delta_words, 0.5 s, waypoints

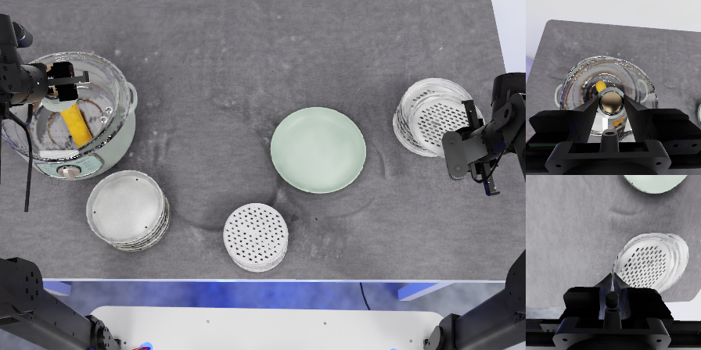R 363 791 354, -4 98 21, -15 -21 97, 3. L -377 658 435, -6 84 54, 99 1 11, 45. Camera 884, -2 93 37, 100 2 0

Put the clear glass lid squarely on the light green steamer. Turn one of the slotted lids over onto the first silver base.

R right 0 tipaway 0 close 3 L left 35 down 4 away 22 tipaway 2 ccw 6 tipleft 1 close 20
